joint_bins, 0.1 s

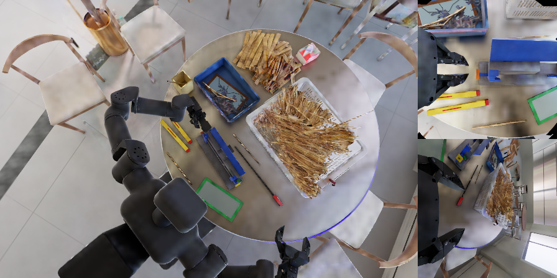R joints 13 -11 -45 -133 17 51 80, 383 -428 263, 76 34 -56, 40 -91 0, 108. L joints -36 68 -60 -113 -8 33 -64, 371 297 91, 0 -16 -99, -100 9 -2, 25. Camera 182 -24 1450, 13 16 -98, 78 -62 0

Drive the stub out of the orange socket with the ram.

128 128 128 128 128 128 128 255 128 128 128 128 129 128 128 61
